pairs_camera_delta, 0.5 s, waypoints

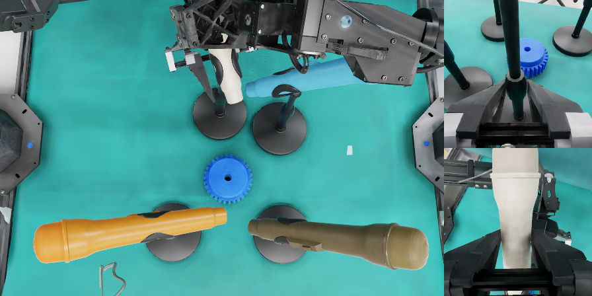R -17 -187 515, -47 -37 80, 86 -38 33, 32. L -3 -97 703, 23 95 22, -97 25 -4, 23. Camera 798, -1 -20 -98

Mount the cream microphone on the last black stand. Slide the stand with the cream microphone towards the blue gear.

R: position x=+5 y=+14 z=+5 rotation rx=-0.1 ry=+0.2 rz=+0.1 grip=-32 | L: grip=-23
